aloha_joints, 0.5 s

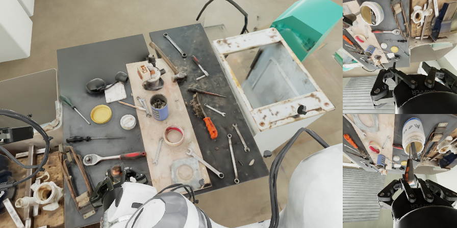R joints 120 -25 -44 -148 -83 123 109, 257 136 275, 72 21 -66, -32 95 -4, 32. L joints 1 -63 8 -161 5 127 4, 348 358 382, 47 -1 -88, 0 100 0, 88. Camera 117 8 843, 46 -6 -89, -12 -99 0
[0.018, -1.106, 0.147, -2.814, 0.096, 2.209, 0.063, 1.00, 2.090, -0.444, -0.770, -2.577, -1.447, 2.147, 1.896, 0.36]

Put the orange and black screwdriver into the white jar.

[0.018, -1.106, 0.147, -2.814, 0.096, 2.209, 0.063, 1.00, 2.081, -0.436, -0.767, -2.567, -1.519, 2.177, 1.946, 0.00]
